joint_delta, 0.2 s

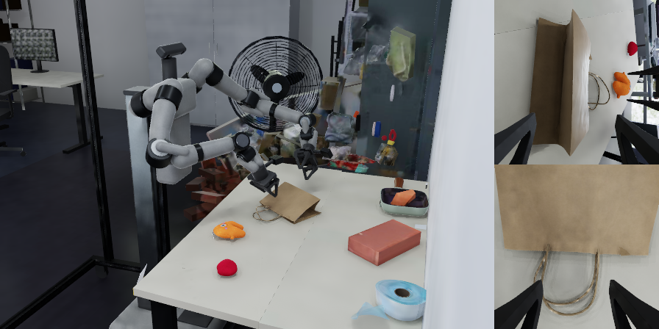R joints -24 48 -38 -127 22 63 -28, 431 -76 109, 24 43 -87, 88 -48 0, 56. L joints -41 35 -32 -65 57 64 -53, 510 142 121, 7 -85 -52, -28 -52 81, 70. Camera 921 -1652 822, -32 88 -34, 94 35 0

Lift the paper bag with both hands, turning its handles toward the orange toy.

R498501500498502500496501 L499498499499502502487501
